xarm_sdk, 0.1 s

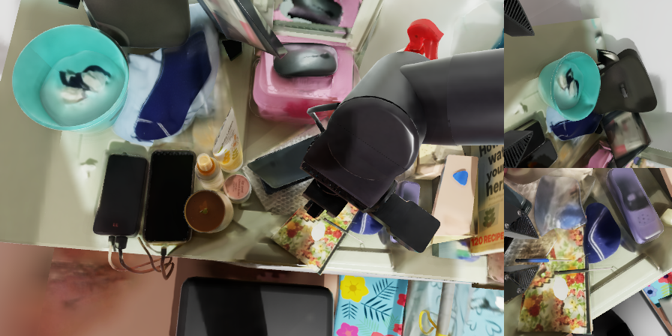R 309 -79 52, 7 -3 -100, -84 53 -7, 32. L 268 447 227, 76 -30 -58, -38 -93 0, 103. Camera 177 30 731, 24 2 -97, 9 -100 0
right.set_servo_cartesian([308.7, -78.9, 52.1, -175.7, 0.5, -122.3])
right.set_gripper_position(266)
left.set_servo_cartesian([268.1, 447.2, 226.9, -179.5, -54.6, -22.5])
left.set_gripper_position(850)

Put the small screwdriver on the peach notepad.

right.set_servo_cartesian([300.1, -68.2, 49.8, -175.8, 0.4, -121.8])
right.set_gripper_position(275)
